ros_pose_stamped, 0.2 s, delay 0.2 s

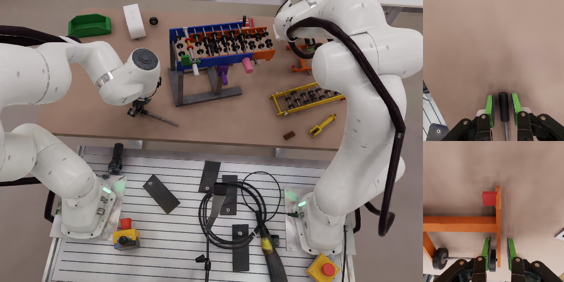R 623 -378 21, 6 -34 -94, 99 17 0, 24. L 284 259 20, 9 25 -96, 94 -34 0, 25. Camera -258 -27 1010, 40 1 -92, 6 -100 1
right_pose: {position: {x: 0.6227, y: -0.3778, z: 0.0213}, orientation: {x: 0.633, y: 0.754, z: -0.115, w: 0.133}}
right_gripper: {position: 0.0244}
left_pose: {position: {x: 0.2840, y: 0.2590, z: 0.0205}, orientation: {x: -0.811, y: -0.570, z: -0.111, w: 0.079}}
left_gripper: {position: 0.0250}

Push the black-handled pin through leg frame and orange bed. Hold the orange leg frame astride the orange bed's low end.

right_pose: {position: {x: 0.6242, y: -0.3783, z: 0.0173}, orientation: {x: 0.633, y: 0.754, z: -0.113, w: 0.133}}
right_gripper: {position: 0.0005}
left_pose: {position: {x: 0.2846, y: 0.2594, z: 0.0163}, orientation: {x: -0.810, y: -0.570, z: -0.111, w: 0.079}}
left_gripper: {position: 0.0002}
